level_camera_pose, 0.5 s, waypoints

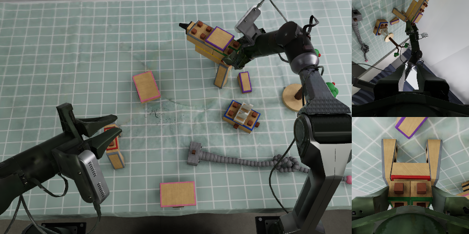R 169 737 513, -48 79 38, -59 3 -81, 63. L -118 513 192, 70 38 60, -20 -70 68, 20. Camera 856, 0 93 38, 100 0 0
R542684378452579538441503419063 L470628298570538560480430568020

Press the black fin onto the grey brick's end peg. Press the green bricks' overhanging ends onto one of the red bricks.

R542690379453581535442501419021 L470628298570538560479430568020
